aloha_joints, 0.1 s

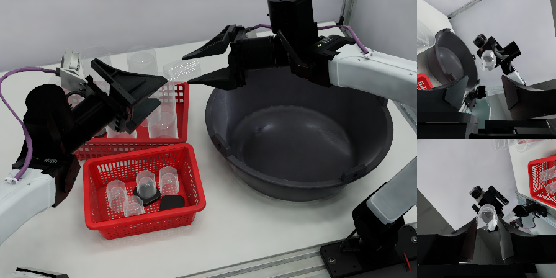R joints 26 73 57 -2 -41 97, 271 -19 310, 36 90 -23, -38 -9 -92, 41. L joints -26 57 29 36 30 -72, 243 57 295, 55 -83 12, -37 -11 92, 75. Camera -434 140 885, 67 -18 -72, -26 -97 0
[-0.461, 0.999, 0.511, 0.630, 0.519, -1.256, 0.83, 0.450, 1.279, 1.001, -0.029, -0.720, 1.694, 0.45]

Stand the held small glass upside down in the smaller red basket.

[-0.453, 0.997, 0.511, 0.668, 0.553, -1.261, 0.83, 0.452, 1.282, 1.007, -0.035, -0.717, 1.694, 0.00]
